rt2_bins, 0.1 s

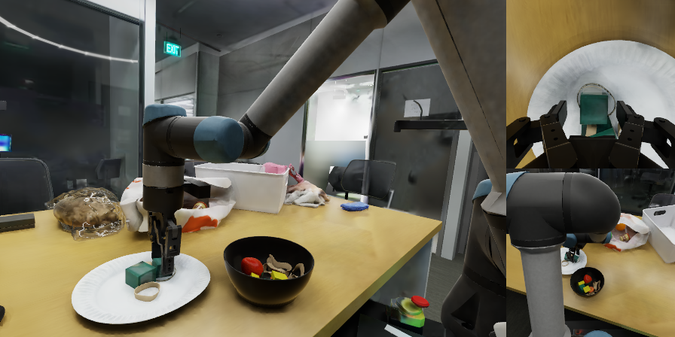R 518 225 33, 1 0 -100, -97 24 -1, 58. Camera 89 485 281, 62 -77 -11, -77 -63 6

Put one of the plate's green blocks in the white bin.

0 128 128 128 128 128 128 204
